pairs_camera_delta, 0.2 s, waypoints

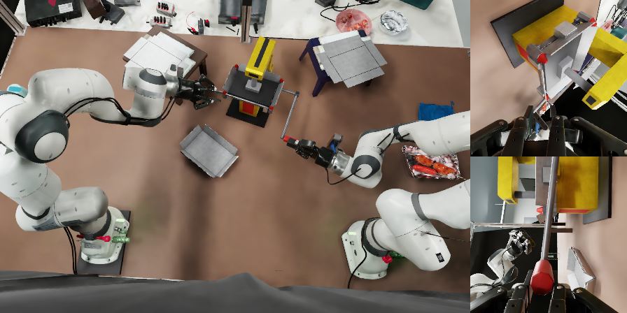R 223 -55 1219, -89 -42 18, 2 35 94, 26. L -66 -237 1196, 88 8 47, 28 -89 -37, 26. Camera 1286, 2 -35 -94

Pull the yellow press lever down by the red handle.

R: position x=+0 y=+20 z=+29 rotation rx=-2.0 ry=+2.3 rz=-2.8 grip=-26 | L: position x=+0 y=+0 z=+0 rotation rx=+0.0 ry=+0.0 rz=-0.1 grip=-1
